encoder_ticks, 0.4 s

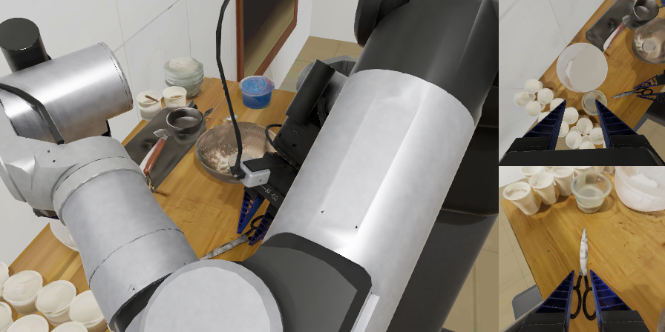R joints -10 -18 56 -113 -10 59 -91, 226 91 13, 31 58 -75, 88 -47 0, 32. L joints -16 59 -4 -116 68 79 103, 383 256 162, 34 -34 -88, -71 -71 0, 61. Camera 0 586 636, 31 -69 -65, -91 -41 0
1938,1838,2684,762,1938,2720,1014,32,1864,2724,1997,723,2825,2945,3225,61

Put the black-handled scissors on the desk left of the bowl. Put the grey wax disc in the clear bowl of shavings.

1934,1835,2683,734,1937,2749,1020,33,1866,2727,1998,726,2824,2946,3226,60
